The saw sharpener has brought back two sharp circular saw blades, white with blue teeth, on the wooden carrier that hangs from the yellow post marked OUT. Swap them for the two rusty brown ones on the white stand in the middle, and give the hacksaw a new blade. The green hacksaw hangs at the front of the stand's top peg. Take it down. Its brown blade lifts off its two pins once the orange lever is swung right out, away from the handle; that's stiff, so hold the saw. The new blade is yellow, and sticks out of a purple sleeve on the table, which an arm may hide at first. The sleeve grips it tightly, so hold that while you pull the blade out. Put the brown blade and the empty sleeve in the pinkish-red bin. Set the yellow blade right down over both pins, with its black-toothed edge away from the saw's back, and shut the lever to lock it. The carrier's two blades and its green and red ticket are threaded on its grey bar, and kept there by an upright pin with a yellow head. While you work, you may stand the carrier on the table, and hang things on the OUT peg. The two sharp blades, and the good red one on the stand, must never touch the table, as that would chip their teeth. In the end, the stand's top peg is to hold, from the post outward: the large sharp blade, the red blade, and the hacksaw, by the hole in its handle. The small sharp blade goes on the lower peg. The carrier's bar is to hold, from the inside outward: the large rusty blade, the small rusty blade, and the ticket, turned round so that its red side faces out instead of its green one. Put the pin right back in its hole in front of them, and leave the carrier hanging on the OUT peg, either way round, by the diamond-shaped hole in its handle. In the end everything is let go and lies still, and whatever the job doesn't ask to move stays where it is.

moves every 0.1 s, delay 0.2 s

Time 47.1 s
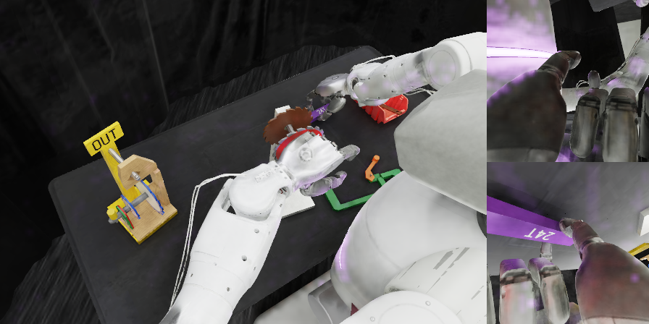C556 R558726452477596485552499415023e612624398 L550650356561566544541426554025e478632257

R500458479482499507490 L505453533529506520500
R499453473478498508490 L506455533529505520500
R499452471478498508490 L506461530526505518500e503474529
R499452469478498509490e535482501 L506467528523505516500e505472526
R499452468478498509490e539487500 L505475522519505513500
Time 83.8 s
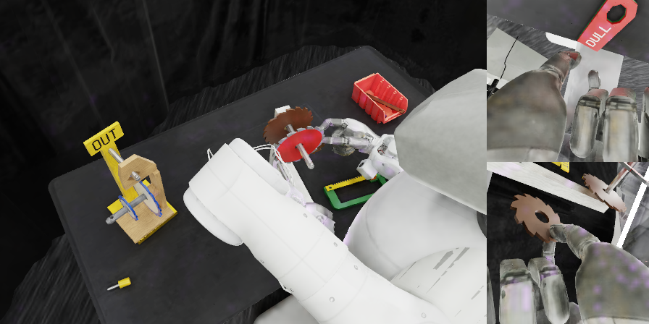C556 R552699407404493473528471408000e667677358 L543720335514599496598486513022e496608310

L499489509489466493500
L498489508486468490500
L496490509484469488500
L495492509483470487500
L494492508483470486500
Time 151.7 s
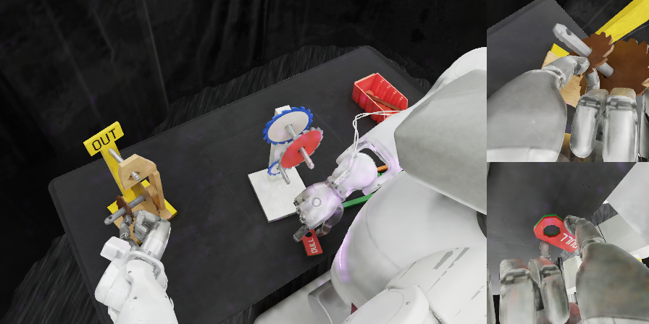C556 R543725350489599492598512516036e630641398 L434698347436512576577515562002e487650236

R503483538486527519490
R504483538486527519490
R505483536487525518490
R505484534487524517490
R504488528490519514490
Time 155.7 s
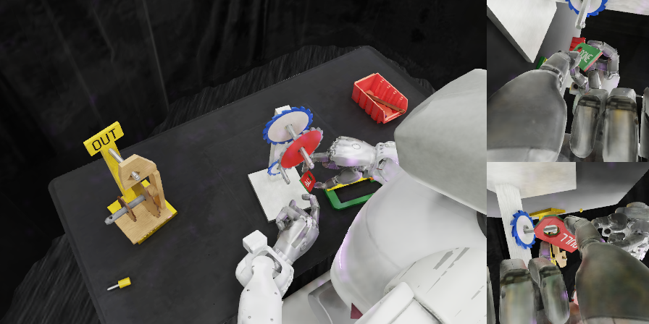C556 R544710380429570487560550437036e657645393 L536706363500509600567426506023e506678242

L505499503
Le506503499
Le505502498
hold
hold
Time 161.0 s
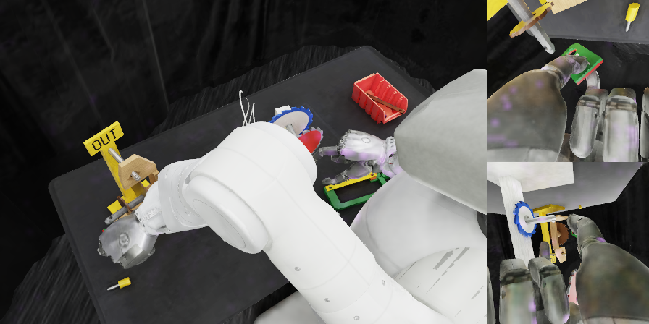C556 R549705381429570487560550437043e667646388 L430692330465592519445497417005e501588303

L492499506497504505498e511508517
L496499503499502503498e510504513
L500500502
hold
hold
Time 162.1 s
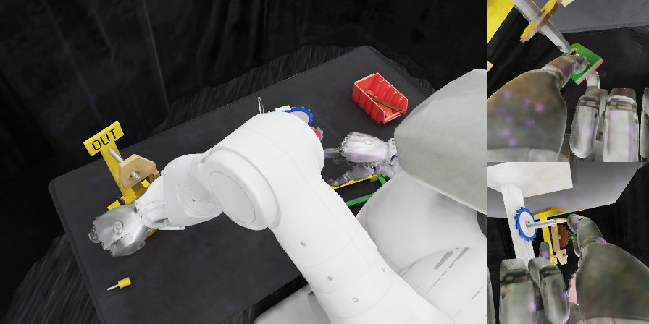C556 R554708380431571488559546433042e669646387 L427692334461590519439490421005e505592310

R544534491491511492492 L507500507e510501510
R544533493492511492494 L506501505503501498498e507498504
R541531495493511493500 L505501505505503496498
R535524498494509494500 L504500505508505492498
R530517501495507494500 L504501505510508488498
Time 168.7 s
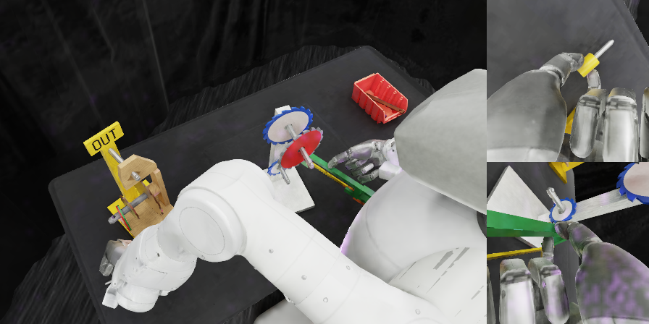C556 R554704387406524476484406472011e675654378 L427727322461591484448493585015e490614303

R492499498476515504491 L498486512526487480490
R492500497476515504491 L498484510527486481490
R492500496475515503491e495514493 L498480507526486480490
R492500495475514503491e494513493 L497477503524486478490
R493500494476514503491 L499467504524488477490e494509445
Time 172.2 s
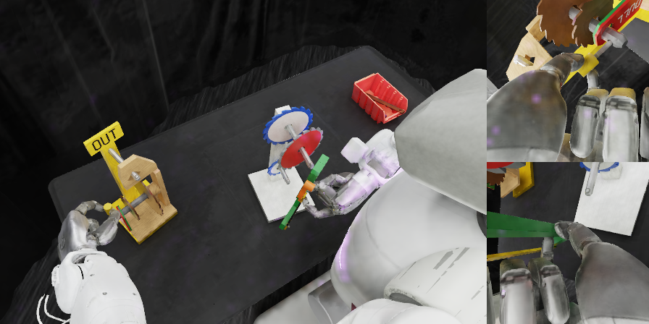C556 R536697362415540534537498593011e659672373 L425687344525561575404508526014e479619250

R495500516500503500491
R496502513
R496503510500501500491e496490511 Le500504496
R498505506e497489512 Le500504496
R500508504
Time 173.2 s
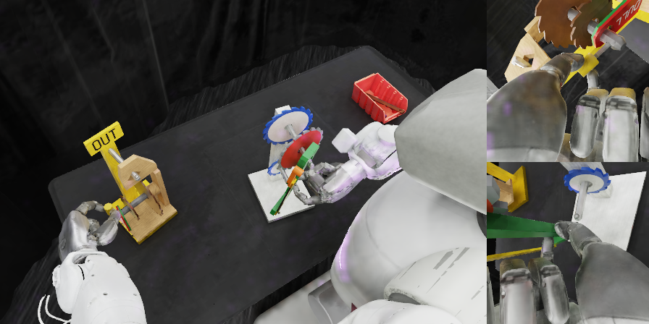C556 R532701371417540539541498591011e656667380 L425688345525561575404507527014e479620250

R501503500
R502503500
R502503500
R501503500
R501503500
R501503500
R501503500
R502503500
R502503501
R501503501
R501503500500500499517 L500503500
R502503500500500499517 L500506500
R502503500501500499513 L501509500
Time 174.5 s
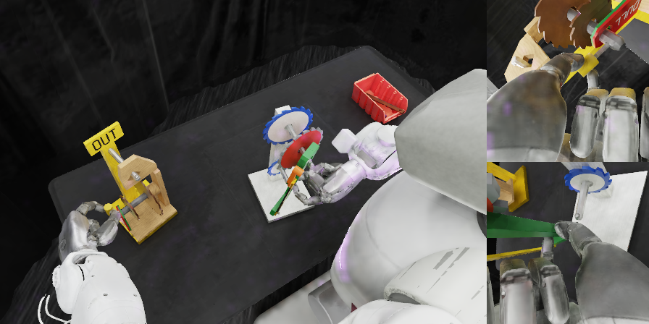C556 R532701371417540538541499591012e656666381 L424689344525561575404507526014e479620250

L501510500
R504498498 L500509500
R507496497 L500507501
R515492495e515485505 L500503501500500501514
R523489494499500501500e522479505 L500500500500500501513
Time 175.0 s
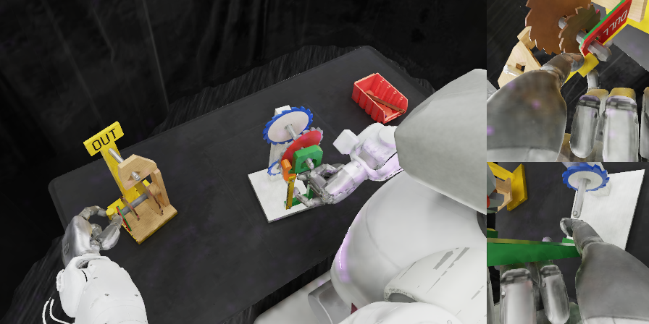C556 R534701370417540539541498591024e659664381 L425693344525561575404507526014e478622252

R526491499 L501500500500500500510
R526494503 Le500505496
R519496503 L499496498e501504492
R512498501 L498493494
R505499500 L496483490
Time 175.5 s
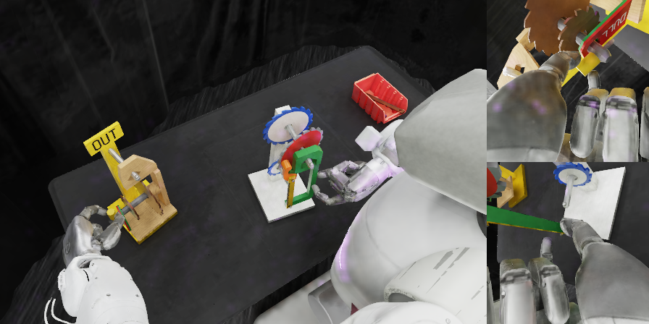C556 R546696370417540538541499591024e668656382 L425693344525561575404507526022e479622250

L495477486
L494474487
L495473489
L497479493
L498487496
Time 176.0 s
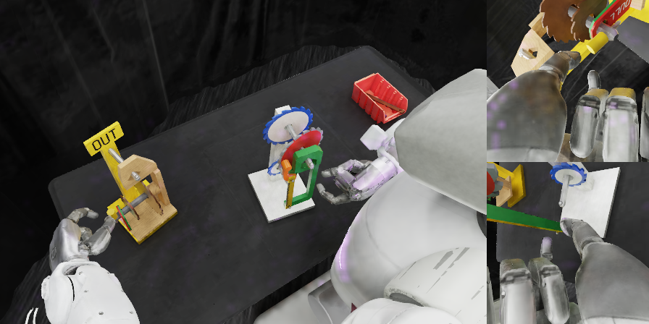C556 R548696370417540538541499591024e670654382 L423682338525561575404507526022e481621242

L499494498
L499498500
hold
hold
hold
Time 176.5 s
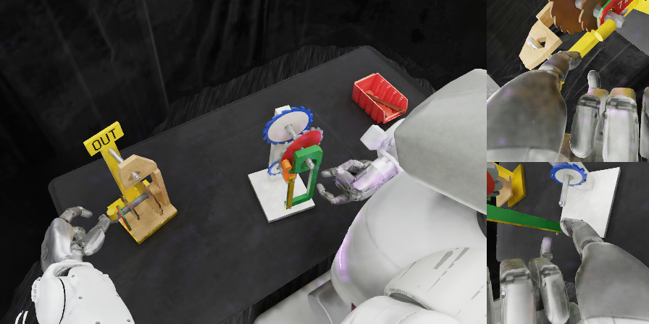C556 R548696370417540538541499591024e670654382 L422679336525561575404507526022e482621239

hold
hold
hold
hold
hold
hold
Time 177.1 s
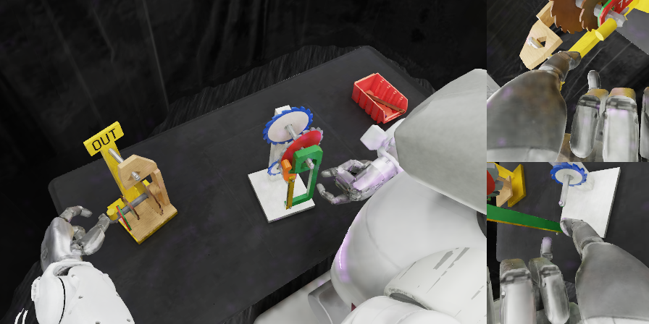C556 R548696370417540538541499591024e670654382 L422679337525561575404507526022e482621239

hold
hold
hold
hold
hold
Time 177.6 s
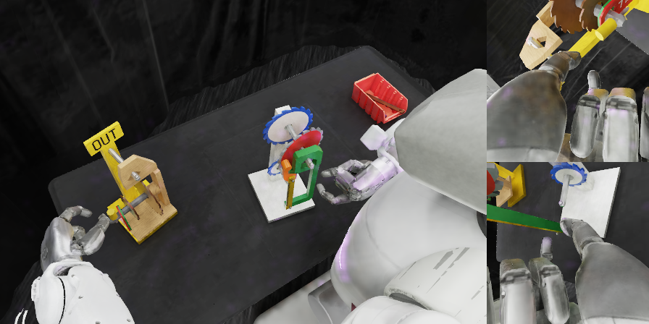C556 R548696370417540538541499591024e670654382 L422679337525561575404507526022e482621239

done
